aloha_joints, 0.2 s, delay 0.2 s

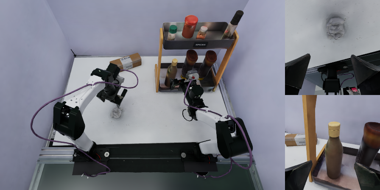R joints 13 78 30 50 -3 1, 406 -196 202, 96 28 5, 28 -96 0, 94. L joints -23 94 81 -70 1 1, 269 196 137, 14 -6 -99, -39 -92 0, 95. Camera -161 19 949, 51 0 -86, 0 -100 0
[-0.408, 1.645, 1.422, -1.215, 0.015, 0.019, 0.99, 0.234, 1.367, 0.522, 0.864, -0.050, 0.010, 0.99]

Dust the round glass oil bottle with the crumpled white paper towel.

[-0.408, 1.645, 1.422, -1.215, 0.015, 0.019, 1.00, 0.228, 1.357, 0.488, 0.823, -0.056, 0.005, 1.00]
